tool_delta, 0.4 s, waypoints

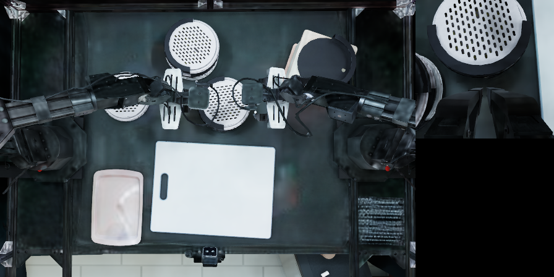R 128 796 122, -41 91 0, -1 0 -100, 51. L -62 795 120, 44 90 -1, -5 1 -100, 4. Camera 867, -1 100 3, 100 1 0

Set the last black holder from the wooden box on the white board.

R499480436506501513501 L455490464498498502546
